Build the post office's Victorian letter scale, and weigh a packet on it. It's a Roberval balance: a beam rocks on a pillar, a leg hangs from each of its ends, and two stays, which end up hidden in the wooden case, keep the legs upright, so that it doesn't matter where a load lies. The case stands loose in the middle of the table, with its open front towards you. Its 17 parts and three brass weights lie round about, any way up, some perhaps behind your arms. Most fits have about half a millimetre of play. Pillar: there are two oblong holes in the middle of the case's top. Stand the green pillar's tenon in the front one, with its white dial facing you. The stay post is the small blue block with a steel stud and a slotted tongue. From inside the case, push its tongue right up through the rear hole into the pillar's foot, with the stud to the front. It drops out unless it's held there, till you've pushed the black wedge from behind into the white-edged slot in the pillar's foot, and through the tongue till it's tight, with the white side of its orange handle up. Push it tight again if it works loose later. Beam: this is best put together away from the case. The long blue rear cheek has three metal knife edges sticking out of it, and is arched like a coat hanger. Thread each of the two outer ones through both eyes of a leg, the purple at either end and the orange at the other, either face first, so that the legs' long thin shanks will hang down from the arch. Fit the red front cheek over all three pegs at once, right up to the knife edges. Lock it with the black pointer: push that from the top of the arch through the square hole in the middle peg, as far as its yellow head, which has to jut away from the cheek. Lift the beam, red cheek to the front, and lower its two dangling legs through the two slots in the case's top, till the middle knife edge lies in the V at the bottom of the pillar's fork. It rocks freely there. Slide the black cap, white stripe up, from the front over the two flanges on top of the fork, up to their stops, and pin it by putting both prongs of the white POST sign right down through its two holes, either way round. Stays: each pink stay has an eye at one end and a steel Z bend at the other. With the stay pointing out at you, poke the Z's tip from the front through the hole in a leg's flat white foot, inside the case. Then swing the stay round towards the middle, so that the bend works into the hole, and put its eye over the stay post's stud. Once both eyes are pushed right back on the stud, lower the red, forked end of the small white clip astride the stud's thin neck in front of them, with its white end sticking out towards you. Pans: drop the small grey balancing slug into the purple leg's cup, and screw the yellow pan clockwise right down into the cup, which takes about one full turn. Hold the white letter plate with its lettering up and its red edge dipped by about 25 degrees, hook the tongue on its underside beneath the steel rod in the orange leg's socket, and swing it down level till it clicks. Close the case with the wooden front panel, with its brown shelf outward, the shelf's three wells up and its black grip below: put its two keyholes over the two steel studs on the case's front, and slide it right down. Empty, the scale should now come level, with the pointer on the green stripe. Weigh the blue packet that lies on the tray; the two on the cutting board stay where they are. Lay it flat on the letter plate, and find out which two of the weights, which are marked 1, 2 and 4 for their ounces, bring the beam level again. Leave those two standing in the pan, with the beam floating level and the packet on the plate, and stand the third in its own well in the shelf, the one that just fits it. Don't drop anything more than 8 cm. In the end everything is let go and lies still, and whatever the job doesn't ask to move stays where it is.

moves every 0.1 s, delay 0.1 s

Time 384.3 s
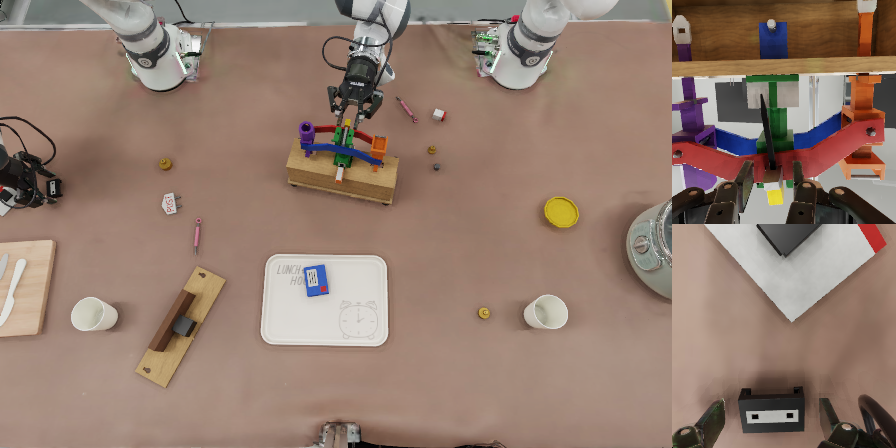C569 R304758375525597507472500596068e351608423 L504709390476498403597500476032e582608453

R500499499500500500460
R500499499500500500460
R500499500500500500460
R500499500500500500460
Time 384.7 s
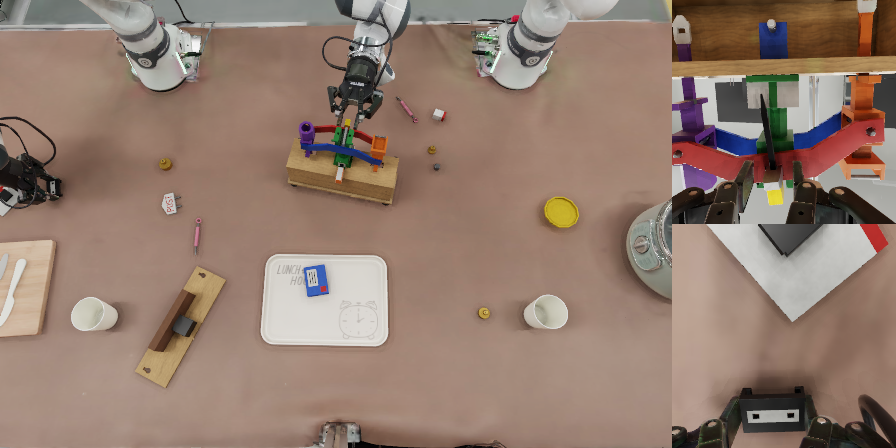C569 R304758375525597507472500596050e351608423 L504709390476498403597500476032e582608453

R500499500
R500499500
R500499500
R500499500
R500499500
R500499500
R500499500
R500499500
R500494500 L501500505500500500528
R500489500 L502500510500500500528
R500481500 L504500517500500500528
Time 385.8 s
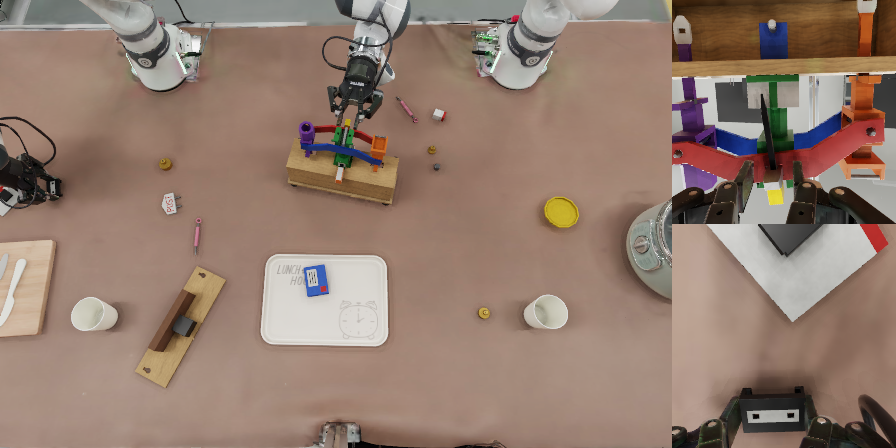C569 R304758375525597507472500596050e352608423 L504710391476499403597500476045e582608453

R500474500 L505499521499500500515
R505462501 L507498527
R510453503501499500490 L509497531
R523451505501497500490 L514493523499499504500
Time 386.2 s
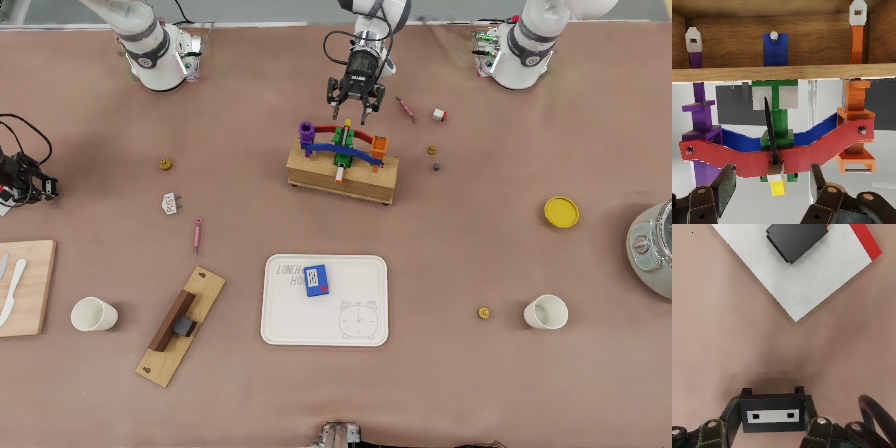C569 R304754374524597506472501596050e352606425 L505710396477500403597500477060e582608454

R534453508501496500490 L519490512500497507500
R540458511501496499490 L522487502500496509500
R546465514501495499490 L527484492501495511500
R547469515501495500490 L530482487501495513500
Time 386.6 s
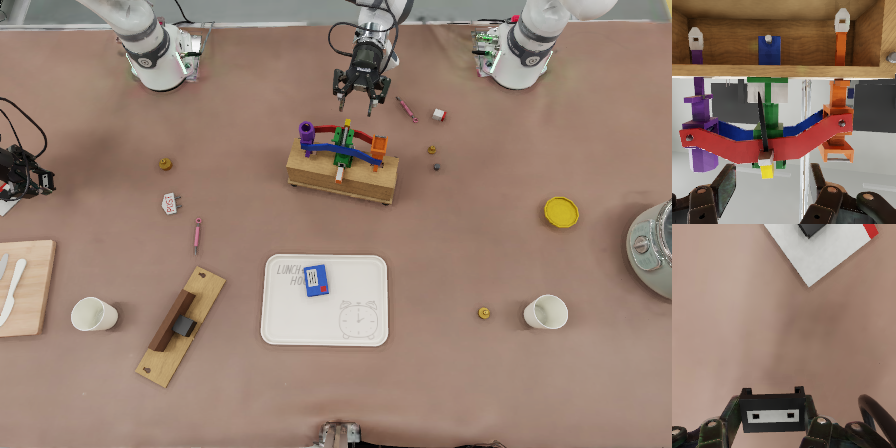C569 R311743373524597507467501594050e356600435 L510709400480500402598505480060e584606457

R548472516502494500490 L533482483502494514500
R537478514502496500490 L526487486502495511500
R537479513501496500490 L527487484503495512500
R538479512501496501490 L529487481504495513500
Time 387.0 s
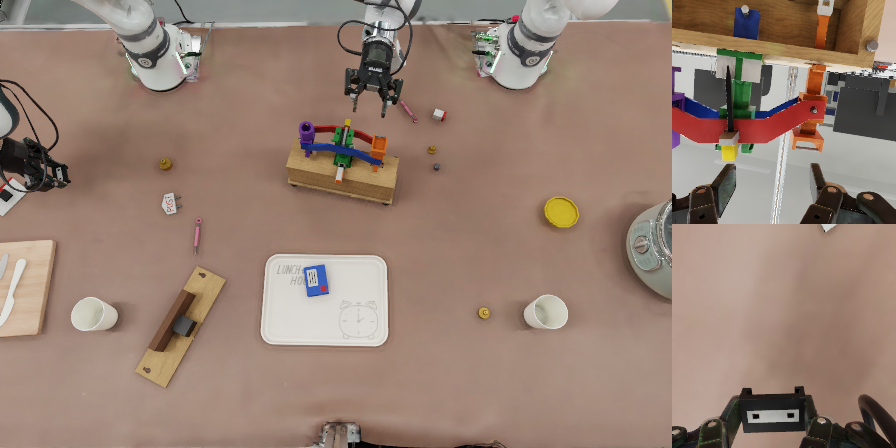C569 R324737375524597509461501592050e358595445 L518704396486499401598516486060e589603458

R544478513501495501490 L534485477505494515500
R535480510501496501490 L527488482504495512500
R537479510501496501490 L527486479503495512500
R538479511501495501490 L527486477503495513500
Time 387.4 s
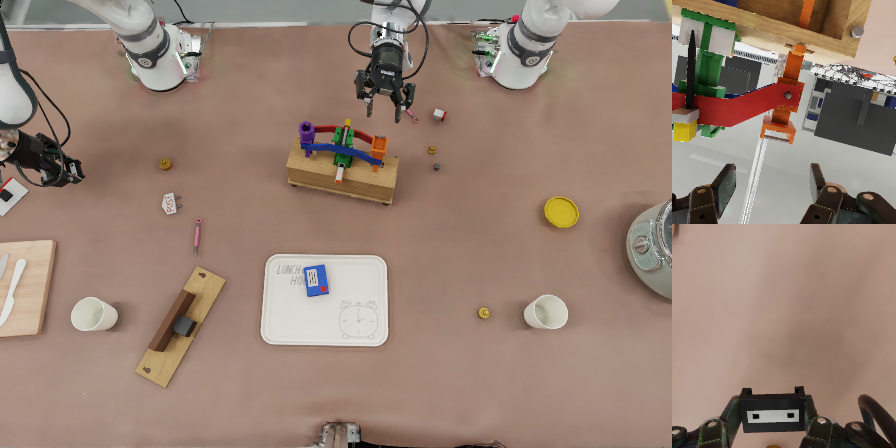C569 R336733377524597511456501590050e359593453 L527700389492502400596529493060e597599458

R543478512501494501490 L531486473504494515500
R534481511501496501490 L525490479504495512500
R536481511501496502490 L525488477504495512500
R537481512501495502490 L525487475503495512500
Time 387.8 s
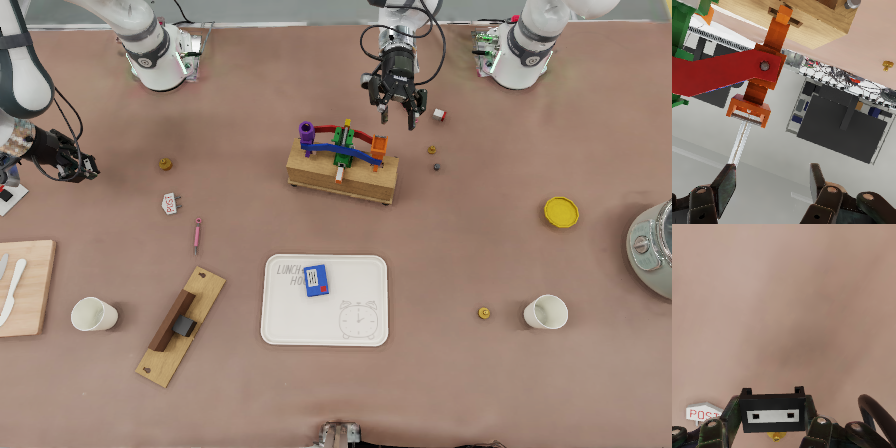C569 R346730378524596512451501587050e360592459 L534697382497504400592538499060e603596459

R542479513501494502490 L528487470504495514500
R533482511500496502490 L522489476503496511500
R534481511500496502490 L521489473502496511500
R535481512500495502490 L520487471502497511500
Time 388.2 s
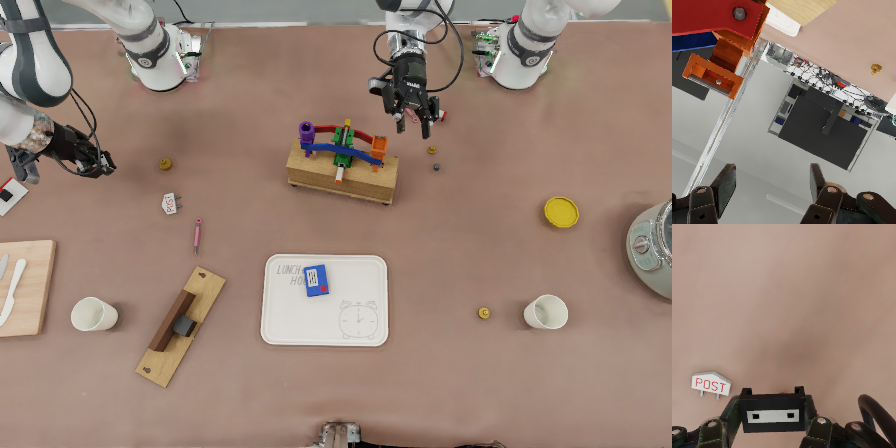C569 R359726379523596513446501584050e361591465 L542694373504509400587549507060e610594460

R540480513501494502490 L521487466502497512500
R531483511501496503490 L515489472501499510500
R533483511500496503490 L516488470501498510500
R534482511500495503490 L516488469501498510500
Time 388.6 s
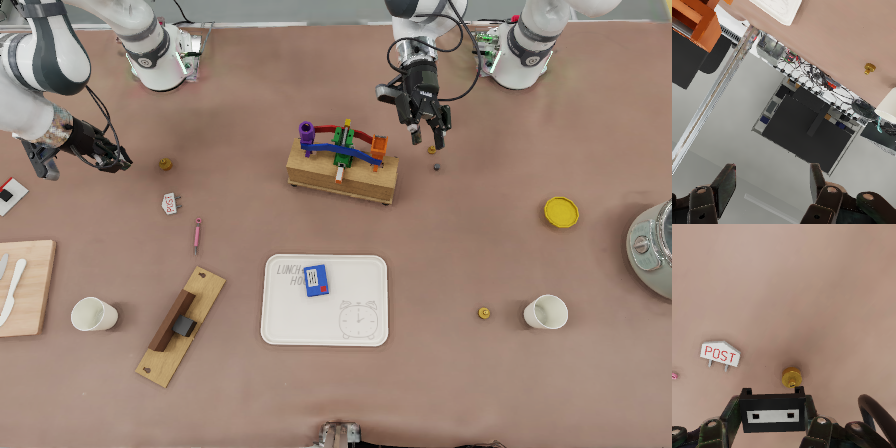C569 R369723380523596515441501581050e361591469 L548692366508512401582556513060e615592461

R539481512500494502490 L517487464501498511500
R531483511501496502490 L513489470501499509500
R533483510501496502490 L513488467501499509500
R535483511500496502490 L512487465501499510500
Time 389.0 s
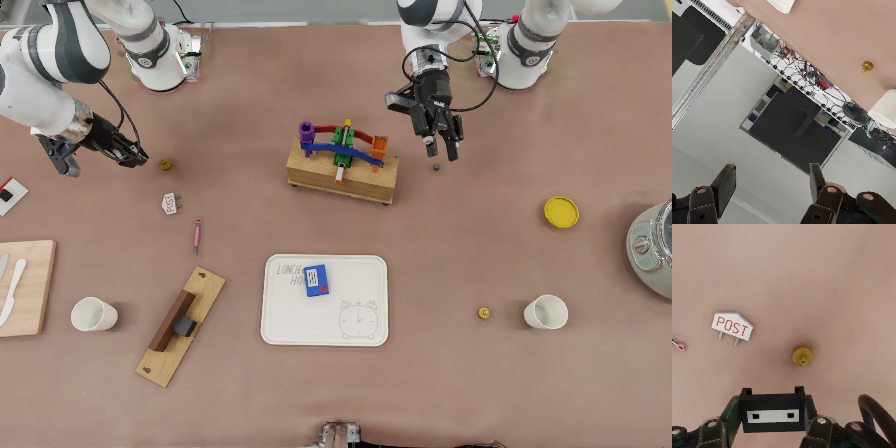C569 R379720382521597516436501577050e362591472 L555689357511515402576562518060e619592461

R542481510500496502490 L513486459501498511500
R534483509 L509488466500498509500
R536482509501497500490 L509488463500498508500
R538480508501497500490 L508488461500498509500
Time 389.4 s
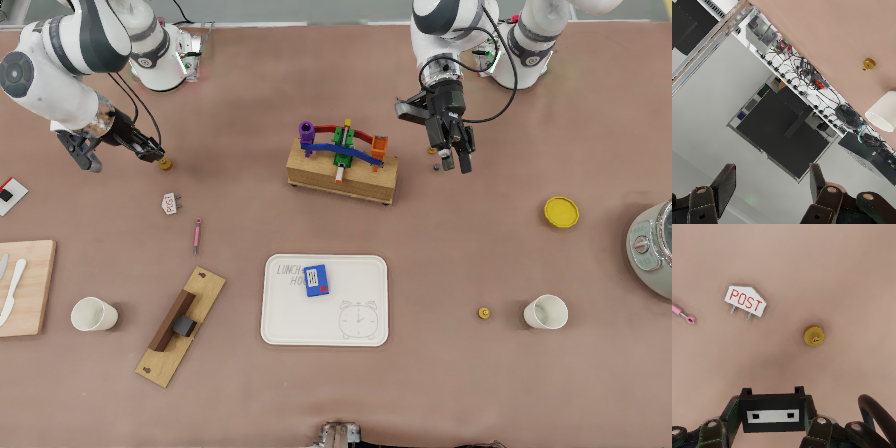C569 R391717384518597517431500572050e363591473 L561686348514519403570568523060e623591461

R544479508501496500490 L510488456500498510500
R536481506 L507489463500499508500
R538481506501497500490 L508490462500499507500
R539481507501497500490 L508490461500499508500
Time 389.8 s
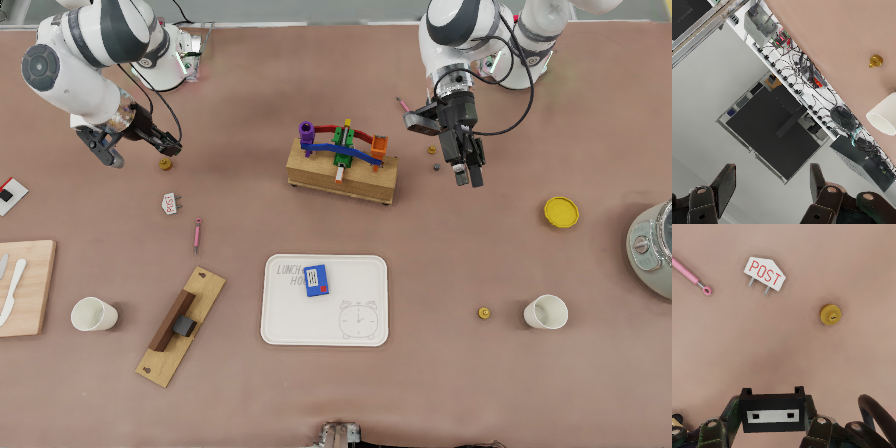C569 R401715385517597518427500569050e363591474 L565684339515522404564572527060e624591460

R544479507501496500490 L510490457500498509500
R535482506501497501490 L507492464500499507500
R537483505501497501490 L506493464500499506500
R539484505501497501490 L505495464500499506500
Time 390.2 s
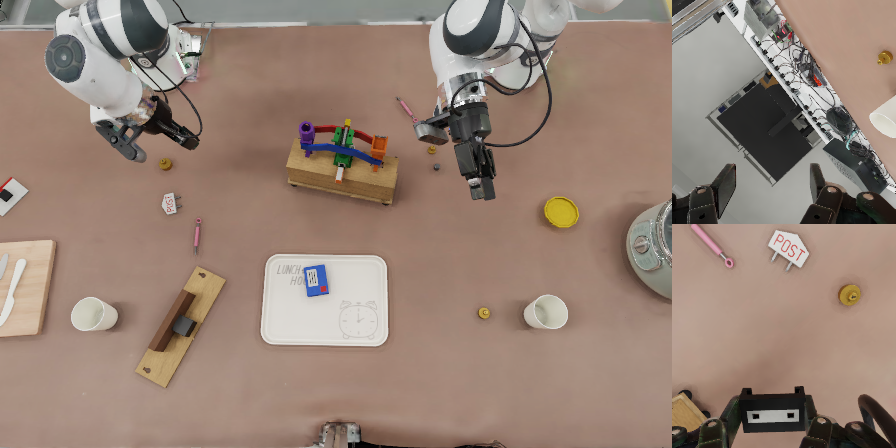C569 R412711386516597518423501564050e364590474 L570681331517525405558576530060e625591459

R545483505502496501490 L505495461500498506500
R536487504502497501490 L503498465499499505500
R538488503503497501490 L502500465499499504500
R540489502503496501490 L501502466500499504500
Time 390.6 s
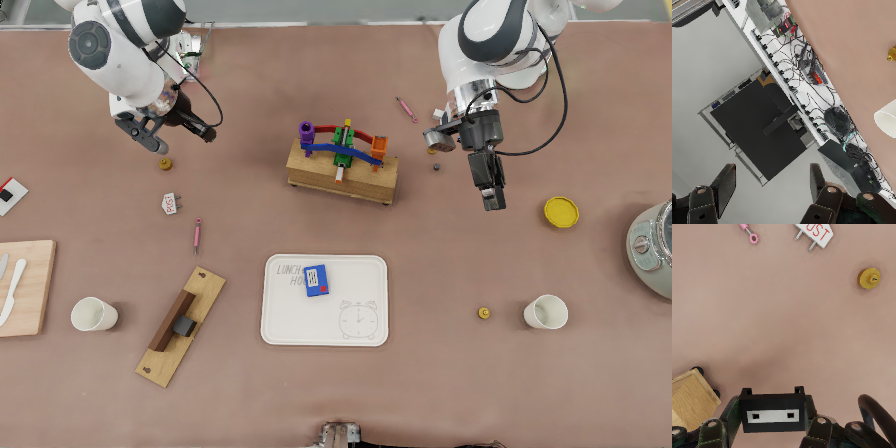C569 R423707388516597518420502559050e365590474 L573678325518527405552579532060e626591458

R546488502503496502490 L502502464500499504500
R538491501503497502490 L500502468499499503500
R540491501503497502490 L500502470499499503500
R542491502503497502490 L499503471
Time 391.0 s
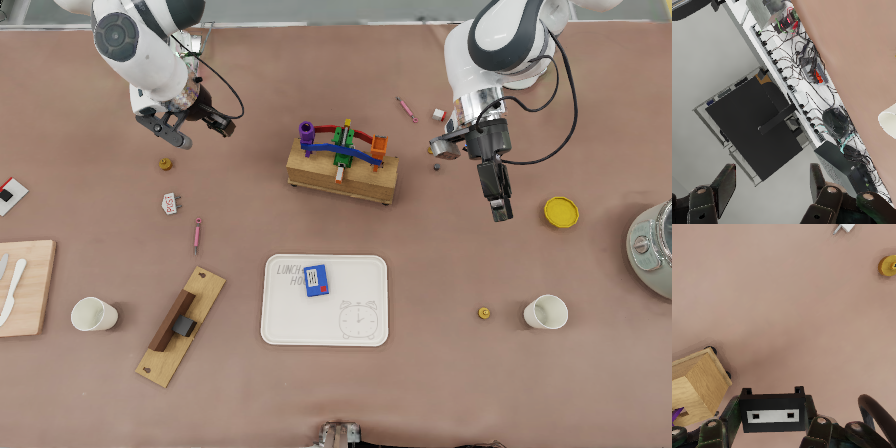C569 R434704390514597519416502554050e368590471 L576677319519529406549580534060e625592456

R547489502503496502490 L499503471500500503500
R539491502503497502490 L499504474
R541491502503497502490 L499504476
R542491502503497502490 L498504478499500502500
